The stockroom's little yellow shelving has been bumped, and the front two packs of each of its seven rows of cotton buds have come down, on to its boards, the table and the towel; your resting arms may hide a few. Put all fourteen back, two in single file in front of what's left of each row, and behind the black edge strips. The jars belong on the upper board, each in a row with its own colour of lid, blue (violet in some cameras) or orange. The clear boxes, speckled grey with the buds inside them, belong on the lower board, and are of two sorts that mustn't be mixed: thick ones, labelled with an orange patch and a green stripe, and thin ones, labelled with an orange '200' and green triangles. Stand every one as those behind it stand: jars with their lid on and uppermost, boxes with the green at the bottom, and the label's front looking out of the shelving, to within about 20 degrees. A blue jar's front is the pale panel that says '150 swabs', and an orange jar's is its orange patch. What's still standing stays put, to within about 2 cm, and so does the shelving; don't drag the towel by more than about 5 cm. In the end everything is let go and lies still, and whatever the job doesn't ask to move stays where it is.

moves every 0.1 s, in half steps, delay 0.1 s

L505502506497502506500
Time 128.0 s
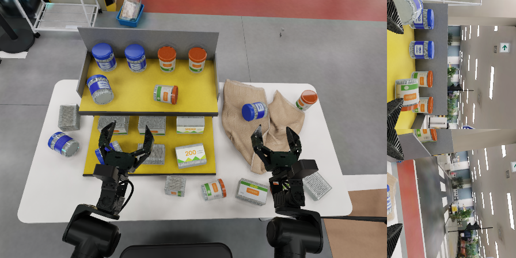C564 R574665343497500600599514503095e562662193 L461661340513489599599499487095e426663194

L509504513495506513500
L514500521494510519500e449494535
L516502525492512521500e442492542
L521498530490514527500
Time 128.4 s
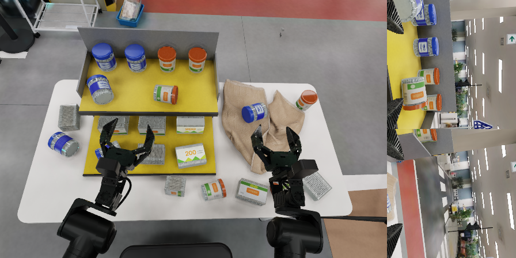C564 R574665343497500600599514503095e562662193 L462663343518496598598508483095e422662198

L525500532489516529500
L523496534489516531500
L521496534489516531500
L523494534487516531500
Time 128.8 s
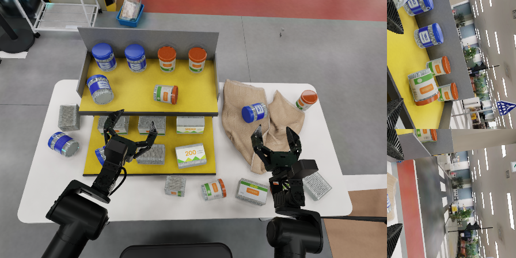C564 R574665343497500600599514503095e562662193 L467666350529512595591528469095e413660210

L521494532487516531500
L523490532489516531500
L521494530487516533500
L521492528487516531500
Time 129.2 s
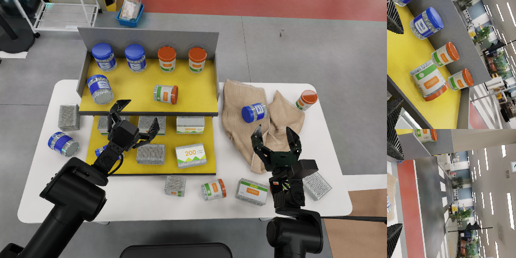C564 R574665343497500600599514503095e562662193 L470668355534531589578543455095e408656225

L521488530487516531500
L521492528487514533495
L519490528487514533495
L520492524485514532500
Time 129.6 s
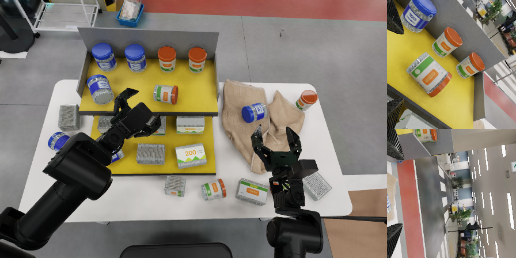C564 R574665343497500600599514503095e562662193 L474668360534549580561553442092e406649243

L516490525487514533500
L516490521487514533500
L514492519485514534500
L514488519485512534500
